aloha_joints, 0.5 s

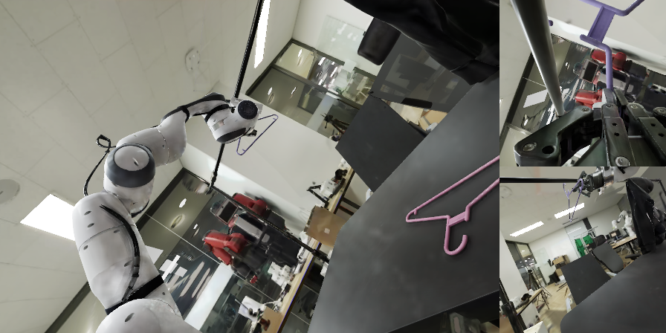R joints -16 25 22 -83 109 124 131, 817 181 662, 57 79 22, 37 -1 -93, 6. Camera -53 -562 327, 68 71 19, 48 -23 -85
[-0.286, 0.445, 0.388, -1.442, 1.895, 2.173, 2.295, 0.07]

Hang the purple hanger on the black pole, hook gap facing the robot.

[-0.290, 0.433, 0.387, -1.435, 1.871, 2.174, 2.322, 0.00]
